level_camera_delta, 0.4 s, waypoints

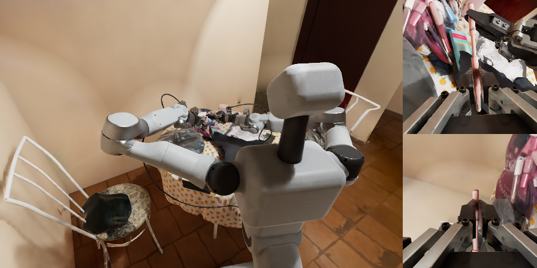R 32 655 1090, -88 17 44, 29 93 24, 9. L 33 673 1012, 50 63 59, 82 -56 -11, 8. Camera 821, 0 59 81, 100 1 0

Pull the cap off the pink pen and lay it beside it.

R499497513500500500491 L500501496500500500492
